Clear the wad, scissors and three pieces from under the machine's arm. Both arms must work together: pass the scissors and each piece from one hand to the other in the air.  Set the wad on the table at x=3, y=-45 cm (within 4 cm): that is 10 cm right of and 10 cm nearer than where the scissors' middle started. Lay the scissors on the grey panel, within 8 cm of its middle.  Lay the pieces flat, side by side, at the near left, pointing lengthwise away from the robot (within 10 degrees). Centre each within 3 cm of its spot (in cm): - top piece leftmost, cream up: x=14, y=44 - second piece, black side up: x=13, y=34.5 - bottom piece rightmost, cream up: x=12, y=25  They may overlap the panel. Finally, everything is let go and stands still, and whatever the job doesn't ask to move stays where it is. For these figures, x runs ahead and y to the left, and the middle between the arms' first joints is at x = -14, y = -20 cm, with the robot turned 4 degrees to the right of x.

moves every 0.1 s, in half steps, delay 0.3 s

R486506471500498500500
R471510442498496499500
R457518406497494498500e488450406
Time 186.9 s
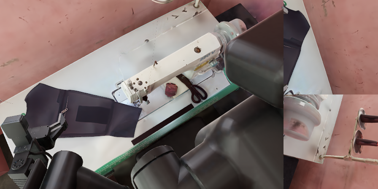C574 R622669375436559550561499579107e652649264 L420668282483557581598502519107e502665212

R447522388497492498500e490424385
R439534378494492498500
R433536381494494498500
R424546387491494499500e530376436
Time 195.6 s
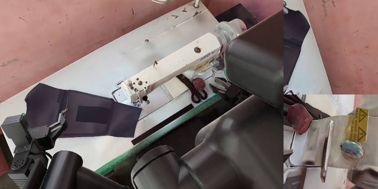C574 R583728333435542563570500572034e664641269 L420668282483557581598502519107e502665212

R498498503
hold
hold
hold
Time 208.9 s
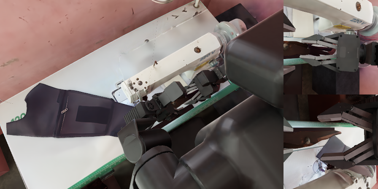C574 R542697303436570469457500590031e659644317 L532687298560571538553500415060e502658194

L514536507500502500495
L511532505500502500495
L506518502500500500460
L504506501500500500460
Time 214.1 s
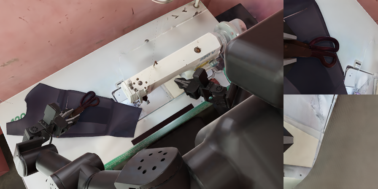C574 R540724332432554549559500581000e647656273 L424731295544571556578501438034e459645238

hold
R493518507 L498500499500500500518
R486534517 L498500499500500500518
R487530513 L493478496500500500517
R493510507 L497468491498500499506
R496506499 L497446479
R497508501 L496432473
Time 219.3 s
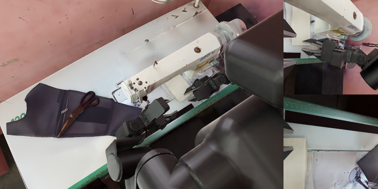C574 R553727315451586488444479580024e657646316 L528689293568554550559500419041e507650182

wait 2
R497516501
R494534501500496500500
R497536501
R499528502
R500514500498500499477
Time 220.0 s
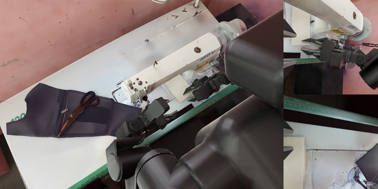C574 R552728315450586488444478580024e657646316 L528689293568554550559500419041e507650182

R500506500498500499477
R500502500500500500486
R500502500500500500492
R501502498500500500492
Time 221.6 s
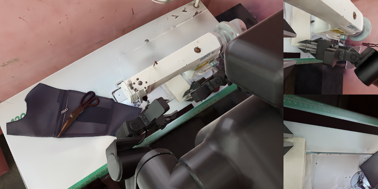C574 R552732315451586487442480579009e655647317 L528689293568554550559500419041e507650182

R470380480486500493492
R459370485484500492492
R446366473486500493492
R439372469489500495492e389540548
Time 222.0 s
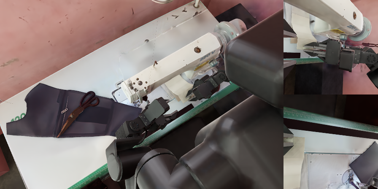C574 R552716311456588482442488580009e655646319 L528689293568554550559500419041e507650182

R436398462494496501492e387532543
R442428461499496504492
R468464476
R486484493
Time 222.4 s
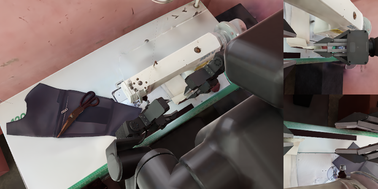C574 R544693306463589473443501582009e640652326 L528689293568554550559500419041e507650182

hold
hold
hold
hold
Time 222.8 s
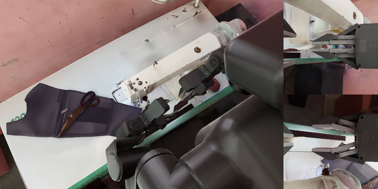C574 R538687302462588472441500581009e628654331 L528689293568554550559500419041e507650182

hold
hold
hold
hold
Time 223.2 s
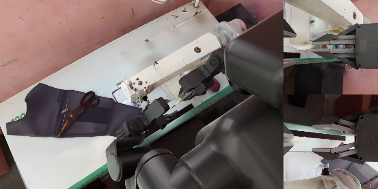C574 R538686302462588472441500581009e628654331 L528689293568554550559500419041e507650182

hold
hold
hold
hold
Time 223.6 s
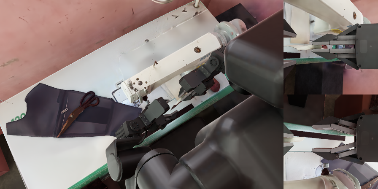C574 R538686302462588472441500581009e628654331 L528689293568554550559500419041e507650182

hold
hold
hold
hold
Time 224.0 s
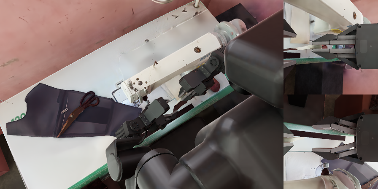C574 R538686302462588472441500581009e628654331 L528689293568554550559500419041e507650182

hold
hold
hold
hold
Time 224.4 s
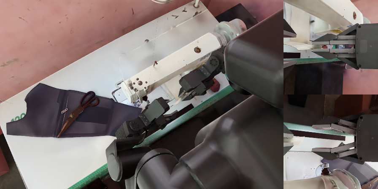C574 R538686302462588472441500581009e628654331 L528689293568554550559500419041e507650182

hold
hold
hold
hold
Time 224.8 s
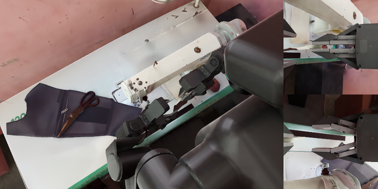C574 R538686302462588472441500581009e628654331 L528689293568554550559500419041e507650182

hold
hold
hold
hold
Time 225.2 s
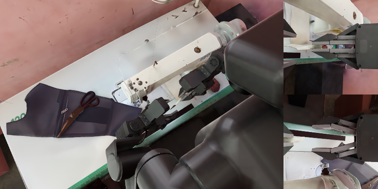C574 R538686302462588472441500581009e628654331 L528689293568554550559500419041e507650182

hold
hold
hold
hold
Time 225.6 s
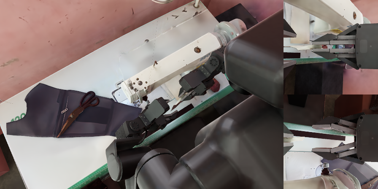C574 R538686302462588472441500581009e628654331 L528689293568554550559500419041e507650182

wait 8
L518512512
L536524526
L549526535500502500495
L552524537500502500495
L547514534
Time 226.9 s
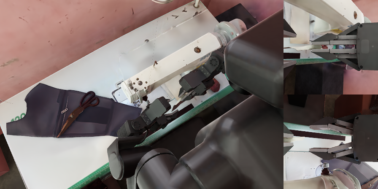C574 R538686302462588472441500581009e628654331 L530690294568554550559500419041e508651183

L542506530
L524500518502500501463
L510498507503500499463
L500500500500500500474
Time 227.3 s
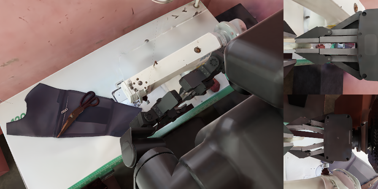C574 R538686302462588472441500581009e628654331 L539695301568555549558500419037e510655189

L498502499500500500491
L498502499500500500491
L498502499500500500491
hold
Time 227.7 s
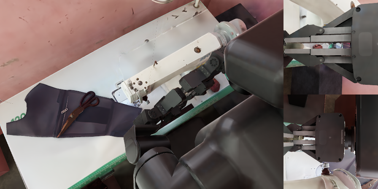C574 R538686302462588473441500581009e628654331 L541695303568554549558501419010e511657190

hold
hold
hold
hold
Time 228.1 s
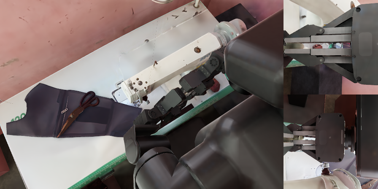C574 R538686302462588473441500581009e628654331 L541695303568554550558501419010e511657190

hold
R498500499500500500518
R498500499500500500518
R500500500500500500515
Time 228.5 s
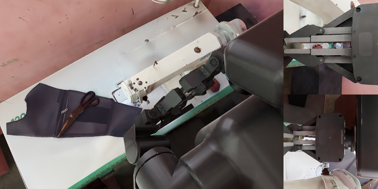C574 R538686302462588472441500581009e628654331 L541695303568554550558501419010e511657190

R503502499500500500505 L502496501
L502496501
L502496501
hold
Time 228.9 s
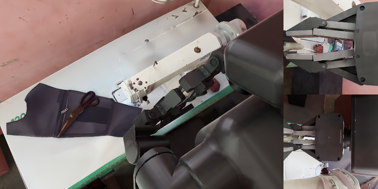C574 R538686302462588472441500581025e628654331 L541695302568554549558501419010e511657190

hold
R522496517
R544494532
R556534542507502504500 L472496481500494500491
R555574544513504509500e632478410 L442492464500488500491
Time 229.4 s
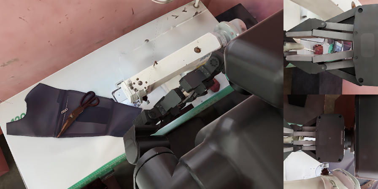C574 R539686302462588472441500581026e631653330 L541695302568554549558501419010e511656190

R552612530513506506500e612476407 L407492441499480502491
R540628519514506507500 L390490427499476502491
R526632515511504505500 L380494420496474502491
R521630516508502503500 L380494420496472502491
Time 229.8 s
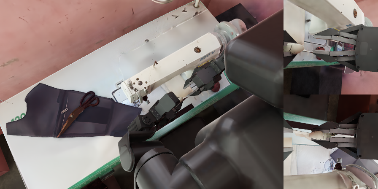C574 R546694311456587480441489580026e649650321 L533693298565553554563501422010e511652185

R508606517 L375496429496456502491
R499582512 L370500435497444501491
R494540506 L376502444497434501491
R496512502 L382504453497428501491e564456483
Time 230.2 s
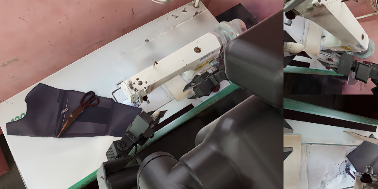C574 R551721315451586488444479580026e657648312 L507690283550553568580501440010e517640172

L392502460498426499491e555462489
L398504459497430498491
L399502457498430499491
L399500457500428500491e557496519
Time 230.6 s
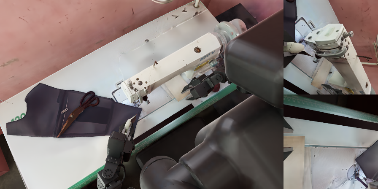C574 R550726316451587488444479580026e656649311 L485690276517553583598501479010e529633169

L401498451502428501491e537490510
L410500445500430500491
L413504435498430499491
L416502432500430500491e496494495
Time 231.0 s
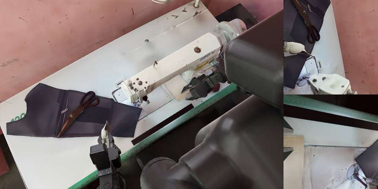C574 R550726316451586488444479580026e655649311 L464690267474554580595501530010e540631171

L419502422500432500491e490498493
L424506419500432500491
L422506415500430500491
L421504416500430500491e479540517
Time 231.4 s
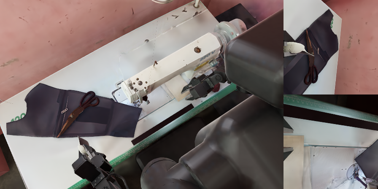C574 R550726316451586488444479580026e655650311 L446690253438554557568500574010e543630172

L420502418500432500491e470550523
L419500420501432503491
L419500420502430504491
L419502420503430502491e444578559
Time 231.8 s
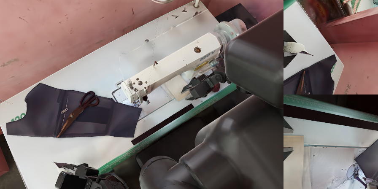C574 R550726316451586488444479580026e655650311 L430692235419555518523501597010e540636175

L418502421503430502491e426574561
L414496424502430504491
L424510455503446502491
L434520487505464503491
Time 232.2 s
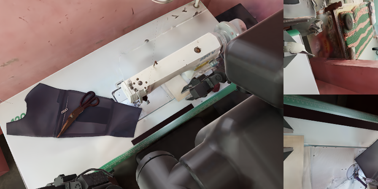C574 R550726316451586488444479580026e655650311 L416693217420555476472502596010e532649185

L451536520503482502491e430518523
L459544540e436506510
L461554551
L463558552
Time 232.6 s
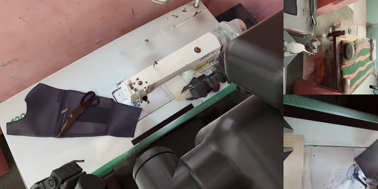C574 R550726316451586488444479580026e655650311 L403696208432554451442501581010e518660197

L462556557
L461554556e445508540
L461554556e442506541
L459552554
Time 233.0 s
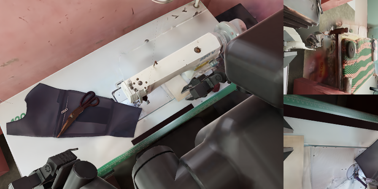C574 R550726316451586488444479580026e655650311 L396707217432554450441501581010e507663203

L462554554
L462554554
L472546539
L482540527e466494533
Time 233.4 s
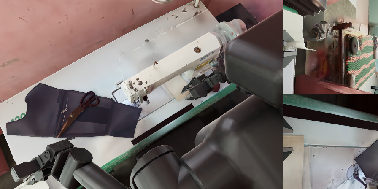C574 R550726316451586488444479580026e655650311 L388718227432554450441501581010e498664212

L492522512e479494510
L495506504
hold
hold
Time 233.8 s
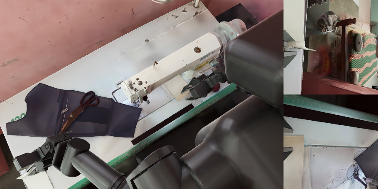C574 R550726316451586488444479580026e655650311 L384727234432554450441500581010e491664222

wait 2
R502518501500498500500 L496500502500500500514
R501536503500496500500 L494500508500500500511
R502536504 L492498512500500500529
R501526503 L489498512500500500522
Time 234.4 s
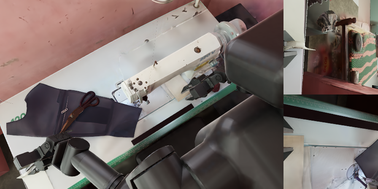C574 R550726316451586488444479580026e655650311 L384728234432554450441500581010e490664222

R500512500500500500474 L489498512500500500535
R501504498500500500474 L491498513500502500525e482494502
R502502501500500500484 L489494517500502500535e480492501
R503502499500500500492 L484490516499500502524
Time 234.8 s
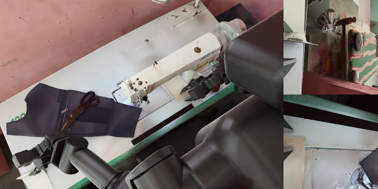C574 R550732317451586487443479579021e654651311 L382728236432555450441500581039e488664224

R502502501500500500492 L481470526500502500516
R502500501500500500492 L478450533500504500505
L487416527504520498500
L502400518506536492500
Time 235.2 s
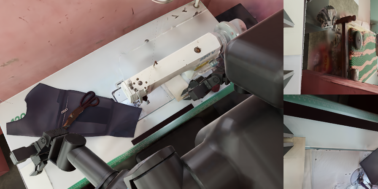C574 R550732316451586487443479579009e654651311 L380726240433555451442501581078e485662222

L509402497503538492500
L513416492502534494500
L508454491499518497500
L502482489e508498488
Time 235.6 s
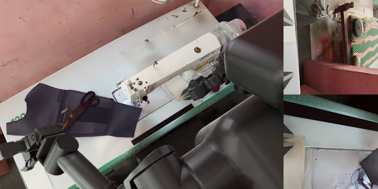C574 R550732317451586487443479579009e654651311 L379711246428560465456500590079e485661214

L502500497e507504504
hold
hold
hold
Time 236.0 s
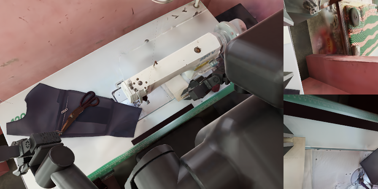C574 R550732317451586487443479579009e654651311 L380703244426561473466501594079e486658204

R503474495 L535492509502518501496
R507448490 L572486519501538503500
R499420483495498497492 L611486521498554503490
R491406477490500493492 L631486523498562503492
